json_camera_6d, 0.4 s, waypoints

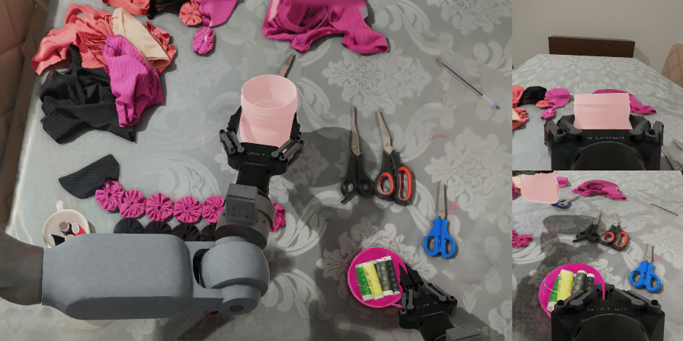R 242 159 1125, -20 -56 80, 97 -23 8, 4. L 20 -97 1101, 17 -80 57, 99 14 -10, 86. Camera 1137, 0 -31 -95
{"right": {"position": [0.242, 0.159, 1.125], "rotation": [-0.139, -0.797, -0.588, 0.971, -0.227, 0.078], "gripper": 0.004}, "left": {"position": [0.020, -0.097, 1.101], "rotation": [-0.003, -0.582, -0.813, 0.985, 0.137, -0.102], "gripper": 0.086}}

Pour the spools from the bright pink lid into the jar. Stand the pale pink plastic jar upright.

{"right": {"position": [0.241, 0.159, 1.125], "rotation": [-0.138, -0.797, -0.588, 0.971, -0.226, 0.078], "gripper": 0.000}, "left": {"position": [0.019, -0.088, 1.118], "rotation": [0.015, -0.379, -0.925, 0.985, 0.164, -0.051], "gripper": 0.045}}
